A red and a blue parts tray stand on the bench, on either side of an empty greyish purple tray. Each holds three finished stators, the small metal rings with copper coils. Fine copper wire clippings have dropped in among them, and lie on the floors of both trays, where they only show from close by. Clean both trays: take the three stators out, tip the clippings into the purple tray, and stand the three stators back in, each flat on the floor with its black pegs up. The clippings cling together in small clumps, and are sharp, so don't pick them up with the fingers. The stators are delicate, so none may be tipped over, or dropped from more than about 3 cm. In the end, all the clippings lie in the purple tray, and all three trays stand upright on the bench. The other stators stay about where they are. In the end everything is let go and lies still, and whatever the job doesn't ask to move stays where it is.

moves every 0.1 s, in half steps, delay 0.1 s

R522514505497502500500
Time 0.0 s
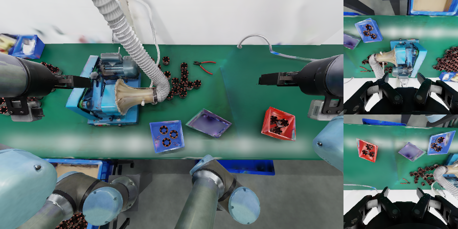C571 R578593311498587549400499499087 L427595308501589545400501501087

R579556516487510500500
R657620524474520500500
R718684514463528501500
R654634502476520501500
R661658477472520503500
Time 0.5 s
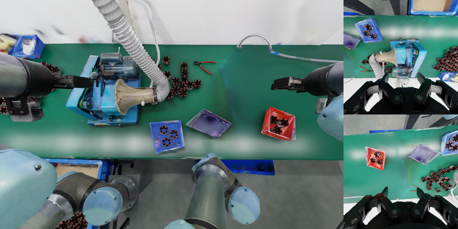C571 R605615314503594535401499511087 L427595308501589545400501501087

R673692448466522504500
R651674451468520505500
R622666433472518506500
R605664419471518508500
R615698397467520510500
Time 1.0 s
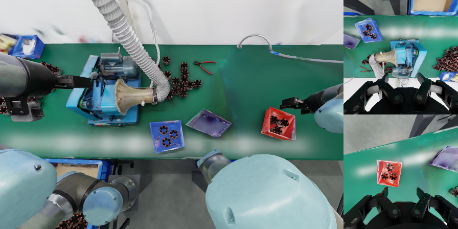C571 R637651304504599513403500526087 L427595308501589545400501501087

R563624427479512507500
R526558464492506504500
R506514489
hold
hold
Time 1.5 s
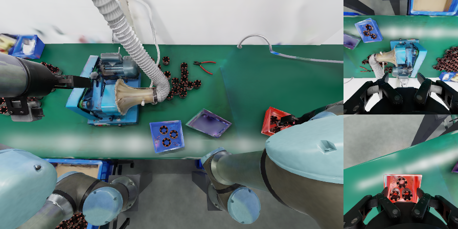C571 R649672292500600500406500533087 L427595308501589545400501501087

hold
L512510504498502499500
L547542512492504497500
L599586520485510493500
L648630515478514493500
L681662497472518493500
L697686467467518497500
L696696433466518501500
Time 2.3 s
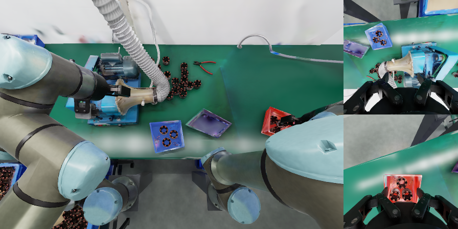C571 R649672292500600500406500533087 L459624309510596528401507512087

L679696402467518507500
L650686379469516511500
L613666370473514515500
L577638377479512514500
L547604402486510512500
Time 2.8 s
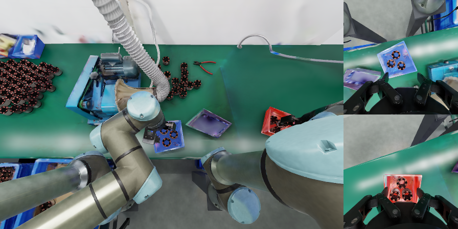C571 R649672292500600500406500533087 L491664283504600504403503522087

L524564437491506508500
L510528472496502505500
L501506493
hold
hold
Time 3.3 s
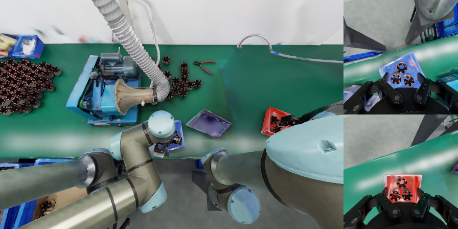C571 R649672292500600500406500533087 L494672275500600500403500525087

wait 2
R500512500500500500470 L500512500500500500470
R500524500500500500470 L502524501500500500470
R498534499500500500471 L503534500500500500471
R498536499500500500486 L503532500500500500485
R498534499 L503532500
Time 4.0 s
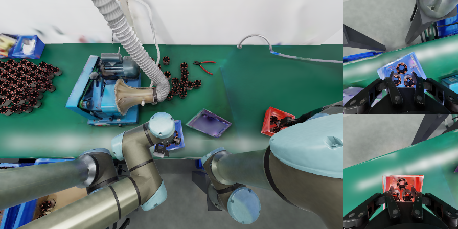C571 R649676292500600500406500534058 L494676275500600500403500525058

R498524499 L502520501
R498520499 L502520501
R498522499 L500518500
R500526500 L500524500
R500524500 L500522500
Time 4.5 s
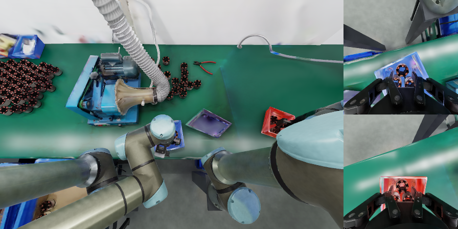C571 R649681291500600500406500534058 L494681275500600500403500525058

R500520500 L502520501
R497518500 L500518500
R497518500 L500516500
R500516500 L500514500
R500516500 L503512500
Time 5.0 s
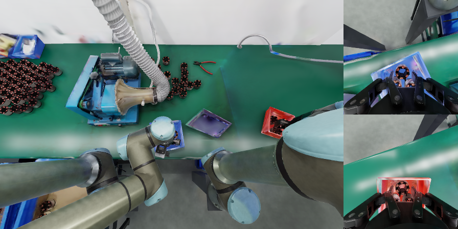C571 R649686291500600500406500534058 L494686275500600500403500525058

R500512500 L503512500
R497512500 L500510500
R500510500 L500510500
R500512500 L500508500
R500510500 L502508501
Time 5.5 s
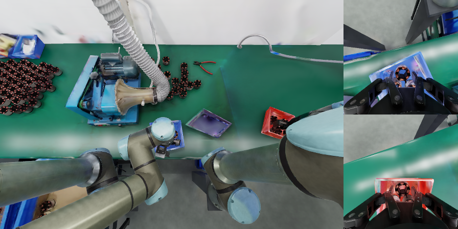C571 R649688291500600500406500534058 L494688275500600500403500525058

R497510500 L502506501
R497508500 L500506500
R497508500 L500506500
R500506500 L500506500
R500508500 L503506500
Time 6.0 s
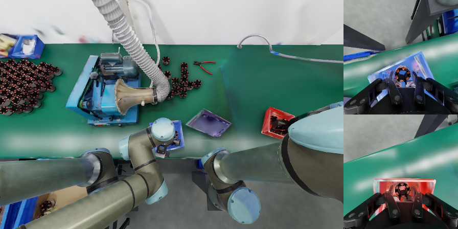C571 R649689291500600500406500534058 L494689275500600500403500525058

R500508500 L501506498
R500508500 L500506500
R497508500 L500506500
R497508500 L502506501
R497508500 L502506501
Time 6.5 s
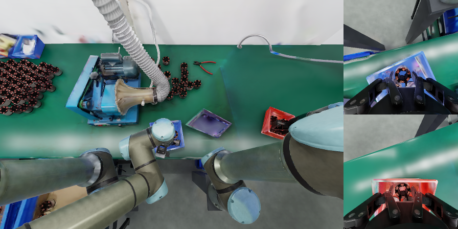C571 R649691291500600500406500534058 L494691275500600500403500525058

R500506500 L500506500
R500504500
hold
hold
hold
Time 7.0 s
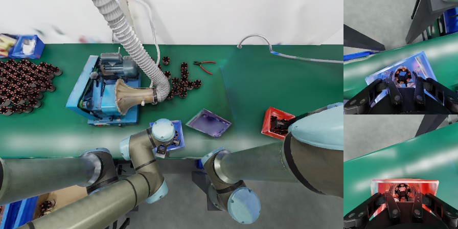C571 R649691291500600500406500534058 L494691275500600500403500525058

R500502500500498500477 L503500500500500500477
R500502500500500500477 L503500500500500500477
R500500500500500500478 L502500501500500500478
R500500500499500502485 L500498500500500500485
R500484500500500500485 L500476500500500500485
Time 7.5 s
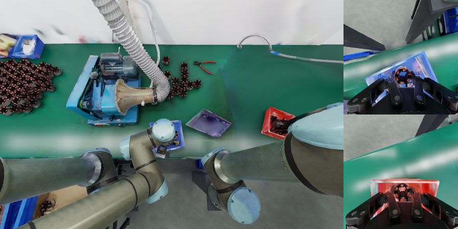C571 R649692291500600500406500533050 L494692275500600500403500525050

R500468500500500500485 L500456500500500500485
R499452502 L502426501
R500448503 L502416501
R509444502500492500490 L482410504500518500490
R517442501500486500490 L462418503500534500490
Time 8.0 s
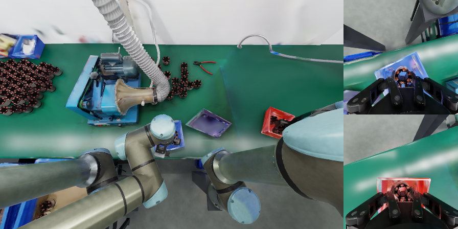C571 R649683291500600500406500533050 L494677275500600500404500527050

R536440500500474500490 L432430505500546500490
R548440497501470498490 L419438505501544498490
R569440496501464498490 L408444506500546500490
R581442495500464500490 L410442508500546500490
R565466498500472500490 L434468506500530500490
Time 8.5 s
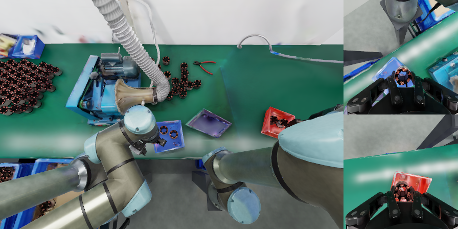C571 R658671291500600500401500512050 L478664276500600500417500556050

R541490499500482500490 L456494504500512497490
R521508499500490500490 L472514500
R523506500500492500490 L470512502500502500490
R521508499500492500490 L470512502
R521508499500492500490 L470514502
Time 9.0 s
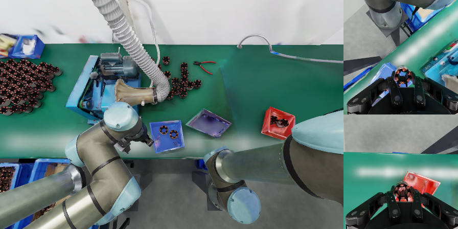C571 R667669290500600500400500499050 L468662277500600500423500564050

R524508499500490500490 L470516502500502500490
R523506500501490498490 L473514502
R523508500501490498490 L473514502
R521508499500492500490 L473514502500502500490
R521510499500492500490 L470516502
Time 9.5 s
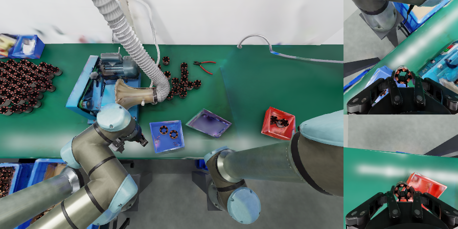C571 R672671290500600500400500492050 L462666278500600500424500565050

R521508499500492500490 L473514502
R521510499500490500490 L473516502500502500490
R521508499500490500490 L473516502
R521510499500490500490 L470518502
R521508499501492498490 L473516502500502500490
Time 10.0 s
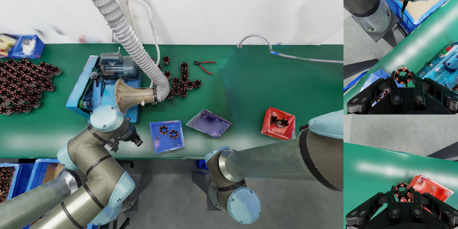C571 R677673290500600500401500484050 L455669278500600500425500567050

R521510499500492500490 L474518500
R521510499500490500490 L474520500500504500490
R521512499500490500490 L473520502
R518512499500490500490 L475518503
R518512499500492500490 L476520501
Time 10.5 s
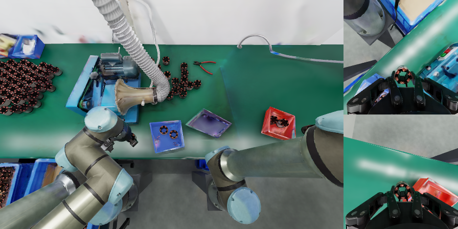C571 R681676289500600500403500477050 L449673279500600500427500568050

R520514501500490500490 L477522500500502500490
R518514499501490498490 L474524500
R517514501501490498490 L477522500
R513516500500492500490 L479524501500502500490
R510520500500492500490 L484524500
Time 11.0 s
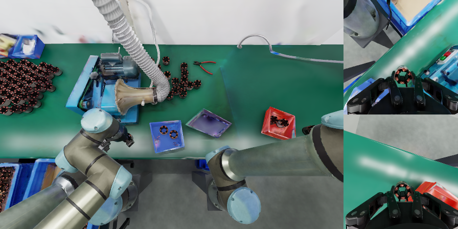C571 R685679289500600500405500470050 L444678279500600500427500569050

R510518500500492500490 L484526500500504500490
R508516499500492500490 L487524500
R506514499500494500490 L489518501
R506514499 L494518501
R503516500 L496518499
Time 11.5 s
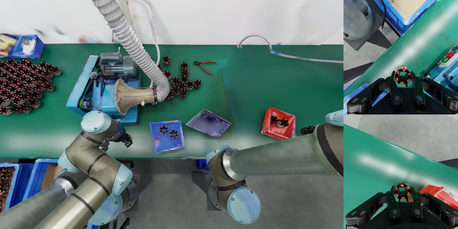C571 R686683289500600500406500465050 L441683279500600500429500570050

R500518500 L498520499
R500516500 L498516499
R500514500 L498514499
R498514499 L498512499
R498512499 L500512500
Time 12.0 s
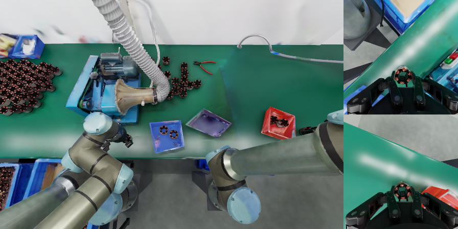C571 R687686289500600500406500465050 L441686279500600500429500570050

R500510500 L500512500
R500510500 L498510499
R500508500 L498510499
R500508500 L498508499
R500506500 L500508500
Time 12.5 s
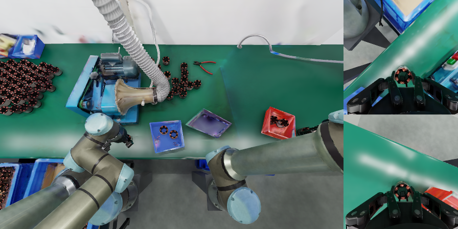C571 R686689289500600500406500465050 L441689279500600500429500570050

R500508500 L500506500
R500506500 L498506499
R500506500 L498506499
R500506500 L498506499
R500506500 L500506500
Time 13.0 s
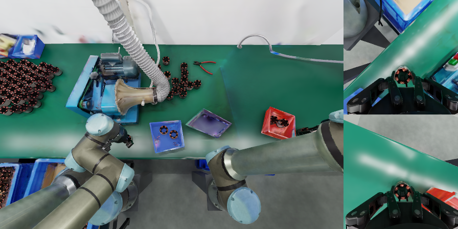C571 R687690289500600500406500465050 L441690280500600500429500570050

R500506500 L500506500
R500506500 L500506500
R498506499 L500508497
R498506499 L500506497
R500506500 L498506499
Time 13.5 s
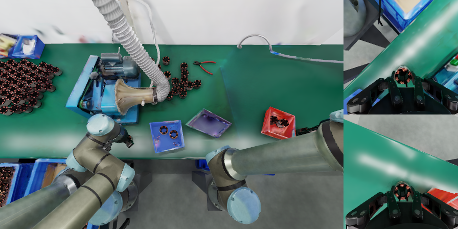C571 R687691289500600500406500465050 L441691279500600500429500570050

R500504500 L500504500
hold
hold
hold
hold
R500500500500500500514 L500500500498500499514
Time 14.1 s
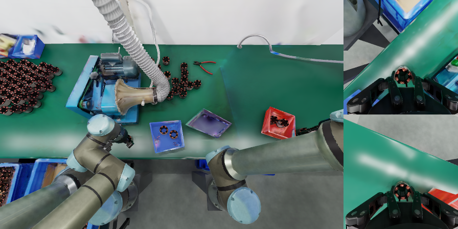C571 R686692289500600500406500465050 L440692279500600500429500570050

R500500500500500500508 L500500500500500500508
R500480500500500500508 L500480500500500500508
R500460500 L500460500
R502440501 L499440502
R502436501 L499436502
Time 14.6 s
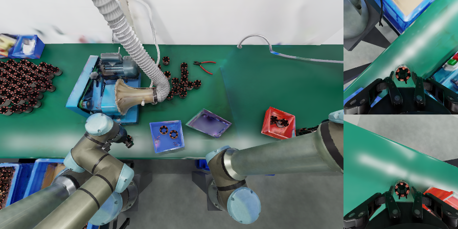C571 R686688289500600500406500465058 L440688279500600500429500570058

R480436512500484500500 L525436504500506500500
R459440523500466500500 L548440504500514500500
R461464523500468500500 L555464505500516500500
R477484513500482500500 L540484504500512500500
R491500505 L533500503500508500500
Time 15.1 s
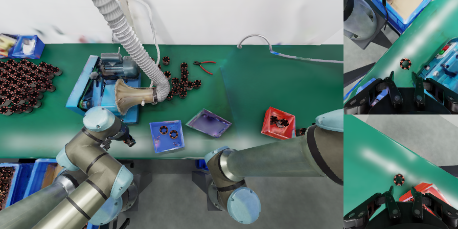C571 R681676292500600500413500451058 L448676280500600500434500575058

R491500505500494500500 L529498505500508500500
R493500505500494500500 L529500505500508500500
R493500505500492500500 L530500504498510499500
R493500505500494500500 L535500504500510500500
R492500504502494501500 L530498504500510500500
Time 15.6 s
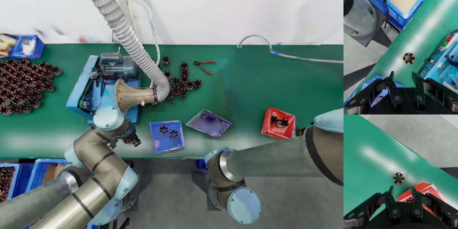C571 R680676293500600500415500447058 L454676281500600500439500579058

R493500505502494501500 L530498504500508500500
R492500507500494500500 L530498504498508499500
R492502504500494500500 L535500504498510499500
R492502504 L532500505500508500500
R492500504500494500500 L530500504500510500500
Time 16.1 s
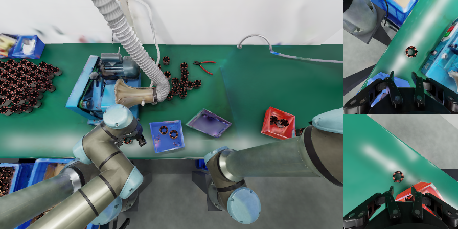C571 R678676294500600500418500443058 L462676281500600500446500584058

R495500503500494500500 L530498504500508500500
R493500505500492500500 L532498505500510500500
R493500505500494500500 L532498505500508500500
R492500504500494500500 L530500504500508500500
R492500504500494500500 L532500505500510500500
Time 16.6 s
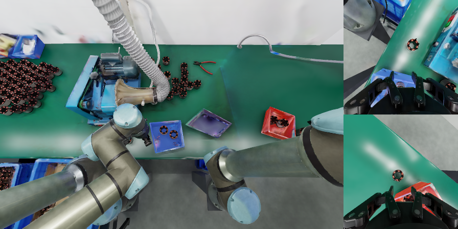C571 R677676294500600500420500440058 L468676282500600500451500587058

R492500504500494500500 L532500505500510500500
R492500507500494500500 L529498505500510500500
R492500507500494500500 L530498504500508500500
R493500505500494500500 L532498505500510500500
R492500504500494500500 L535500504500510500500
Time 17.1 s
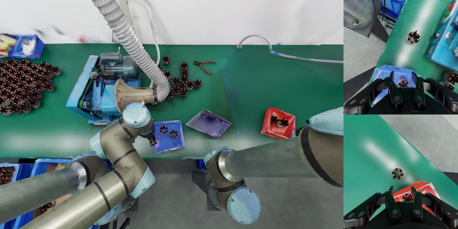C571 R676676295500600500423500436058 L475676283500600500457500590058

R492500504500494500500 L529500505500508500500
R493500505499494502500 L530500504500506500500
R493500505499494502500 L530500504500506500500
R493500505500494500500 L535500504500508500500
R492502504500494500500 L530500504500506500500
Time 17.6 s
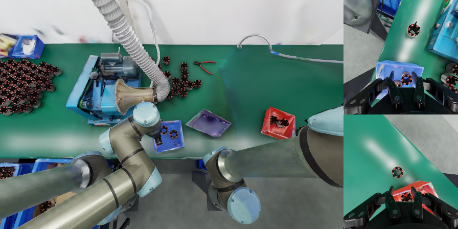C571 R675676296500600500426500433058 L482676283500600500463500593058

R493500505500494500500 L529498505
R493500505500494500500 L528498504
R493498505 L526498505
R493500505500496500500 L523500503
R493500505500496500500 L520500503
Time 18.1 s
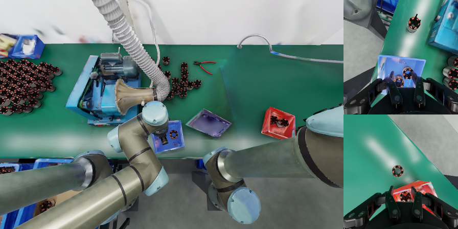C571 R673676296500600500429500430058 L489676284500600500465500594058

R496500502 L516500502
R476484514500480500500 L533484506
R453468527500466500500 L553468507
R457472525500470500500 L546470506
R480488509500488500500 L519488502
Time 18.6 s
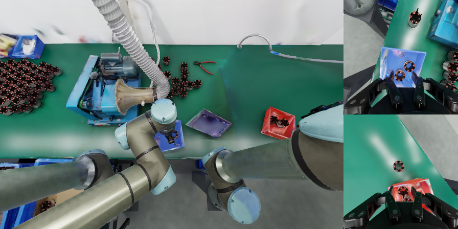C571 R668672299500600500439500421058 L497673285500600500465500594058

hold
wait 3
R493510505500494500500 L506510502
R487520507500488500500 L514518501
R483526509500486500500 L519524502
R483528509499486502500 L516526500
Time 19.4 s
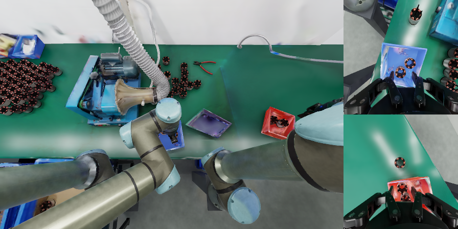C571 R666674300500600500445500417058 L499674286500600500465500594058

R485528509499486502500 L514526501
R485528509500484500500 L514526501
R488528506500486500500 L513526500
R489528507500486500500 L510526500
R492526507500488500500 L508526499
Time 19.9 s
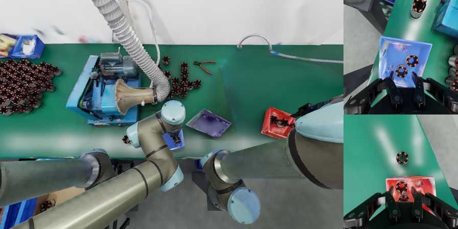C571 R662680302500600500455500411058 L503680286500600500465500594058

R493520505500490500500 L506520499
R496520502 L504518498
R497520500 L501518498
R497520500 L500518500
R499518502 L500518500
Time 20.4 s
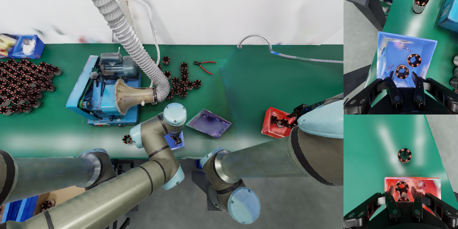C571 R662684303500600500459500409058 L504684286500600500465500594058

R499516502 L500514500
R499516502 L498514499
R499514502 L498512499
R499512502 L500512500
R499510502 L501510498
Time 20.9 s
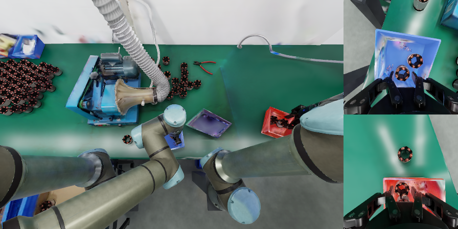C571 R662687303500600500459500409058 L504687286500600500465500594058

R497510500 L501510498
R499510502 L498508499
R499510502 L498508499
R499508502 L498506499
R499508502 L500508500
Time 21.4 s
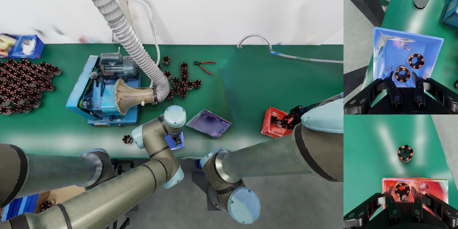C571 R661689303500600500459500409058 L504689286500600500465500594058

R497508500 L500506500
R499508502 L500508500
R500506500 L498506499
R500508500 L498508499
R500508500 L498506499
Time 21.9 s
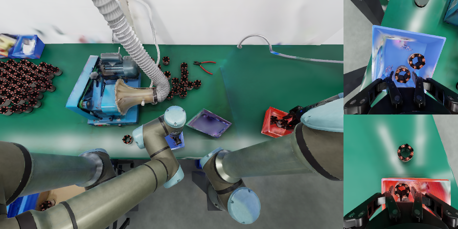C571 R661690303500600500459500409058 L504690286500600500465500594058

R499508502 L500506500
R499506502 L500506500
R499506502 L500506500
R500506500 L498504499
R500504500 L498502499
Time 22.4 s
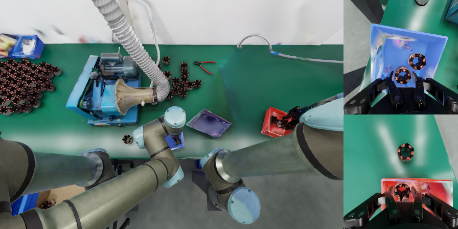C571 R661691303500600500459500409058 L504691286500600500465500594058

hold
hold
hold
R500502500500500500477 L500500500500500500477
R500502500500500500477 L500500500500500500477
R500500500500500500478 L500500500500500500478
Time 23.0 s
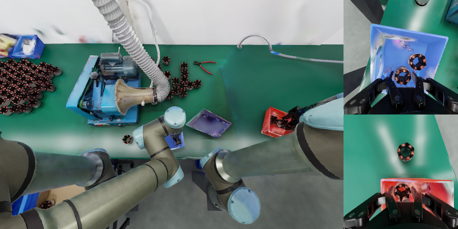C571 R661692303500600500459500409049 L504691286500600500465500594049

R500500500500500500486 L500500500500500500486
R498486499500500500486 L500478500500500500486
R498470499500500500486 L500456500500500500486
R500454500 L502426501
R503450502 L502414501
